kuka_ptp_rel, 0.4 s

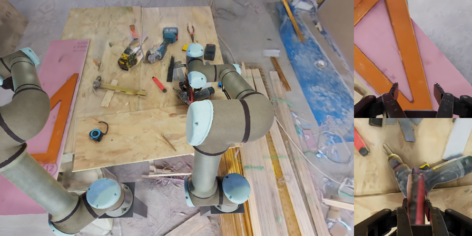R joints 91 -76 105 -119 -90 -180, 542 -126 109, -1 0 -100, 3 -100 0, 33. L joints 124 -60 73 -103 -91 76, 504 756 169, 0 0 -100, 67 74 0, 67. Camera -139 -20 1036, 49 -2 -87, -4 -100 0

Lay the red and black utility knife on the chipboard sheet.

R: PTP_REL {A1 -17.62, A2 -13.04, A3 18.55, A4 -5.21, A5 -0.25, A6 -20.39}
R: GRIP(0.0)
L: GRIP(66.2)
